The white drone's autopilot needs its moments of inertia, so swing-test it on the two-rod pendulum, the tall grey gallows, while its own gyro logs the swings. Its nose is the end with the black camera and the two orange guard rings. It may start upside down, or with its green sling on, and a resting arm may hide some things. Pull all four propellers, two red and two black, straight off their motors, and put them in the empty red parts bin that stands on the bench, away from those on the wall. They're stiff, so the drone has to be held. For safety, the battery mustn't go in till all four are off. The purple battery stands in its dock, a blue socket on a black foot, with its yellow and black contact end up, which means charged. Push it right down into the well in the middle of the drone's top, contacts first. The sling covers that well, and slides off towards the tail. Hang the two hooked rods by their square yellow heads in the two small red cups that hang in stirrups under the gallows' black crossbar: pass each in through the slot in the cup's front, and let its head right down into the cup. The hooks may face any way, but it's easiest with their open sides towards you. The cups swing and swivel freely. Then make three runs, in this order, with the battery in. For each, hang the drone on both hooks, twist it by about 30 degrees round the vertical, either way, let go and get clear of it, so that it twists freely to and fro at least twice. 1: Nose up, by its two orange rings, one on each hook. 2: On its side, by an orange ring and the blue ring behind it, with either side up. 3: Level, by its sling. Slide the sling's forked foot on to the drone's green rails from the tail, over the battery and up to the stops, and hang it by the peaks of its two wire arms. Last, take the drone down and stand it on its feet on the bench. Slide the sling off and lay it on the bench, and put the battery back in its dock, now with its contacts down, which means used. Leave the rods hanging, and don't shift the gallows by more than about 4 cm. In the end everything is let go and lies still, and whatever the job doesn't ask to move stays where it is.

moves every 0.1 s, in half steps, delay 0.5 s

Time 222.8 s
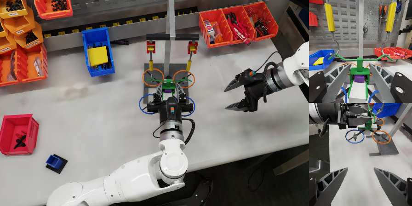C562 R560693355439579505507499600064e635638280 L511686369499508600600501501044e440696269

L500500502500498500460
L502500500500500500470
L500498500500500500487
L500498500500500500487
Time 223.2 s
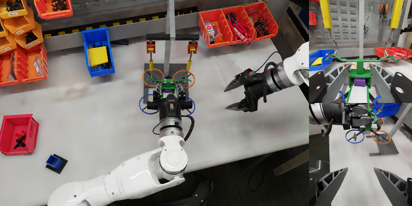C562 R560693355439579505507499600064e635638280 L511686372499508600600501501044e440697269

L500498500500500500487
hold
hold
hold
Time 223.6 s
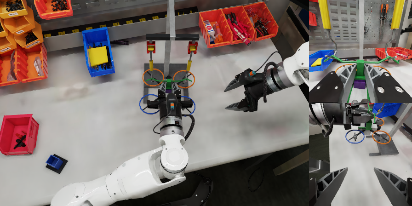C562 R560693355439579505507499600064e635638280 L511686372498508600600501502014e442698269

hold
L500486498
L501474496502502499490
L501464496
L499464498
L497476469e502520482
L500486438e500534465
L502502437500504498490
L504520449500518498490
L503536453502530500490e423494424
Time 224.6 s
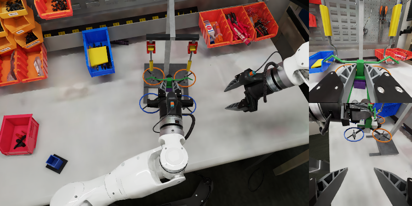C562 R560693355439579505507499600064e635638280 L511683371499508600600500501014e442698269

L498548454500534502490e410478409
L496554456500536502490
L495552460500536502490
L493556459500536502490
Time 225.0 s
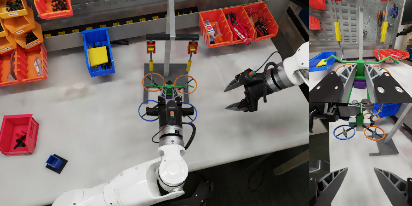C562 R560693355439579505507499600064e635638280 L512681362502507600600500498014e439701263

L495552460500536502490
L492556463499536504490
L492554465500534502490
L491550469500530502490
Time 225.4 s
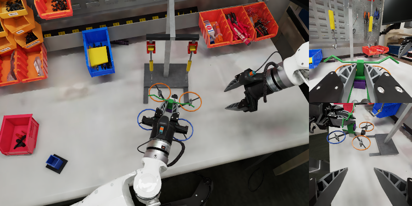C562 R560693355439579505507499600064e635638280 L514690352529507595596500471014e423695247

L492536480500520502490
L494530490502512500490
L498526491502508500490
L497528493500506500490
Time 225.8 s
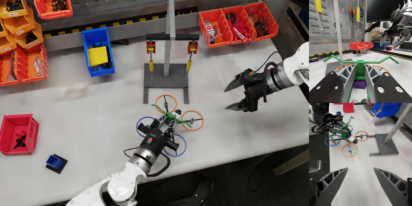C562 R560693355439579505507499600064e635638280 L515700344555507583584499445014e413685234

L501518494500506500490
L499516496500504500490
L501512494500504500490
L501514494500506500490
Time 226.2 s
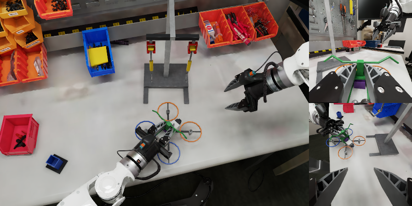C562 R560693355439579505507499600064e635638280 L514707340566507575575500434014e411681230

L501512494
L500512498
L502506499
hold
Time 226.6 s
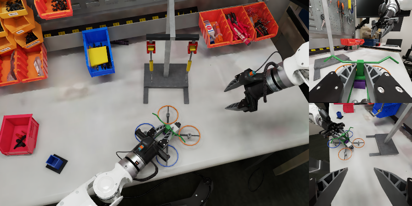C562 R560693355439579505507499600064e635638280 L514711339569507572573500431014e411682230

hold
hold
L499502496502506499490
L497502495505510497490
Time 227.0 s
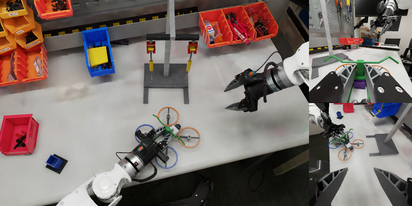C562 R560693355439579505507499600064e635638280 L514713338570507571571500430014e411682230

L483504492502506499490
L475502484
L468502478
L467502474
L479504483
L483504486
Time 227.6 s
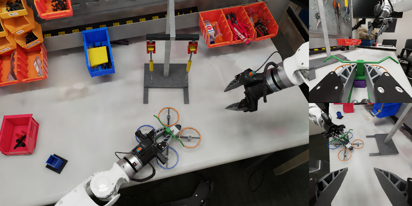C562 R560693355439579505507499600064e635638280 L515713337573505568568501427014e411682230

L481502483
L479502483
L485502486
L486502489
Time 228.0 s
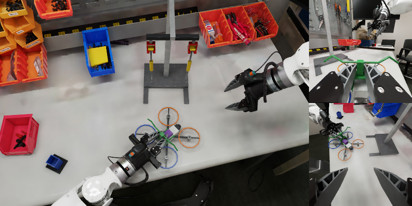C562 R560693355439579505507499600064e635638280 L509713333574504567567501426014e409678225

L488500491
L488500491
L488498489
L488498489
